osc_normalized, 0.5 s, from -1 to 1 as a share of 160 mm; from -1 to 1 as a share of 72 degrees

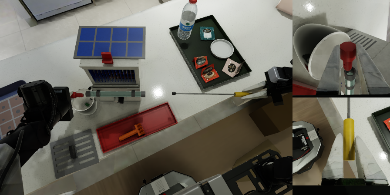R 258 -376 127, 34 72 -61, 90 -43 0, 16. L 508 184 128, 64 -29 -71, 65 -30 70, 20. Camera 174 48 717, 34 -16 -93, -42 -91 0

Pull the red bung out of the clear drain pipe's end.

[0.000, 0.000, 0.000, 0.000, 0.000, 0.000, 1.00, 0.025, 0.002, -0.026, -0.003, 0.001, -0.001, 0.85]
